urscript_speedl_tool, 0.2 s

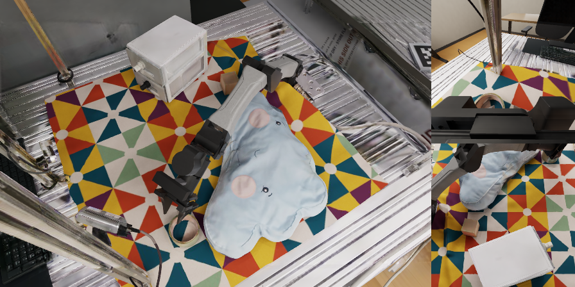R -115 789 223, -49 51 -70, -82 1 58, 45. Camera 869, 1 87 50, 100 -1 0

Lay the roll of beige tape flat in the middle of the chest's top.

speedl(in_tool([-0.006, 0.002, 0.026, 0.00, -0.01, -0.01]), a=5)
rq_move(97)
